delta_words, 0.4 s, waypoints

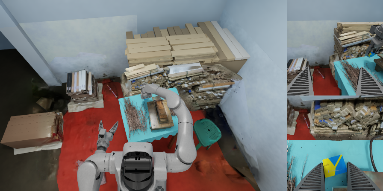R 22 1243 813, 2 91 42, 97 -12 21, 57. L -273 1098 479, 3 33 94, 100 1 -4, 119. Camera 1353, 0 83 55, 100 0 0

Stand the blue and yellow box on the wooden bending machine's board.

R right 4 up 26 away 3 tipaway 0 close 9
